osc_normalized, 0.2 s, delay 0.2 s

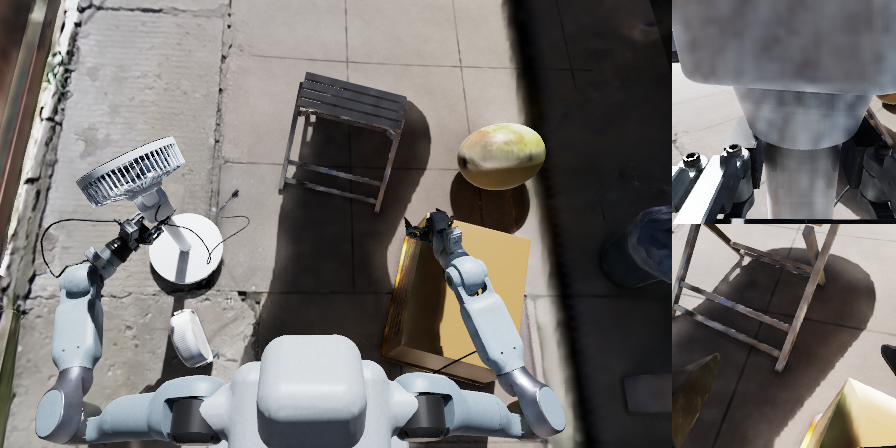R 547 -331 388, 79 22 -57, 27 -96 1, 101. L 534 396 457, 74 -67 -2, -67 -74 -6, 37. Camera 11 5 1749, 34 -6 -94, -2 -100 5

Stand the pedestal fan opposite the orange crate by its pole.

[0.000, 0.000, 0.000, 0.000, 0.000, 0.000, -1.00, -0.002, -0.001, -0.044, 0.004, 0.004, -0.002, 1.00]
